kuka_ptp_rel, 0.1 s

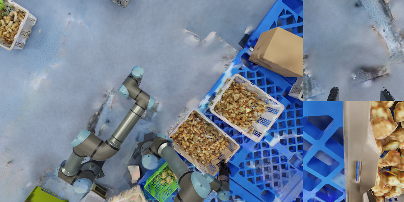R joints -55 -65 118 -148 -61 -83, -290 -768 316, 22 -43 -87, 87 49 -2, 16. L joints 34 -31 39 -73 -94 11, 498 -290 346, -30 33 -90, 89 44 -13, 49. Camera 549 -442 1749, -13 3 -99, -34 -94 1

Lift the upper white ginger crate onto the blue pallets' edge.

R: PTP_REL {A1 0.02, A2 0.14, A3 -0.37, A4 0.20, A5 0.00, A6 0.01}
R: GRIP(0.0)
L: GRIP(48.4)
